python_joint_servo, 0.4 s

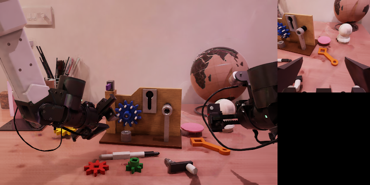R joints 34 24 9 -7 25 8, 239 -227 148, 92 14 -37, 15 -99 1, 88. L joints -33 98 27 50 1 -49, 348 74 96, 76 -52 -39, 11 69 -71, 39. Camera -338 -16 350, 97 1 -23, 2 -100 0
right.servo_j([0.597, 0.419, 0.150, -0.116, 0.434, 0.148])
right.gripper.move(0.088)
left.servo_j([-0.575, 1.706, 0.473, 0.865, 0.019, -0.853])
left.gripper.move(0.039)

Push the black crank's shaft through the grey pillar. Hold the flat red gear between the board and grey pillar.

right.servo_j([0.777, 0.821, 0.233, -0.030, 0.488, 0.317])
left.servo_j([-0.661, 1.516, 0.377, 0.643, -0.097, -0.696])
left.gripper.move(0.043)
